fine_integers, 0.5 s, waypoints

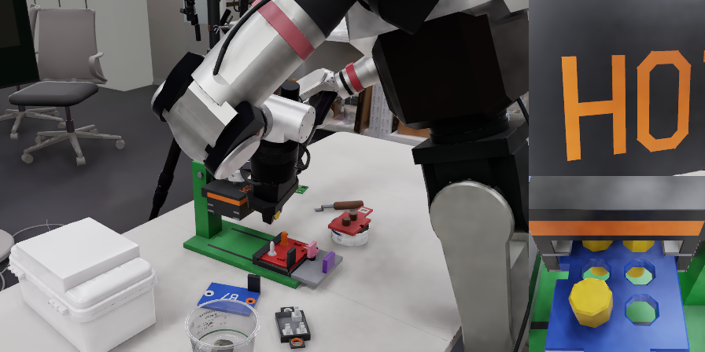R 352 -71 116, -6 81 -58, 100 8 0, 30. L 251 40 111, 20 -24 -95, 8 -96 26, 21. Camera -308 795 590, 56 -73 -39, -79 -61 0
35241,-7077,11590,-15745,-16972,-8140,2991,25150,4045,11074,28721,1522,2784,2126

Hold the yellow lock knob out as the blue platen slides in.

35065,-5031,11622,-15729,-16980,-8156,1788,25152,4044,11074,28719,1520,2780,912
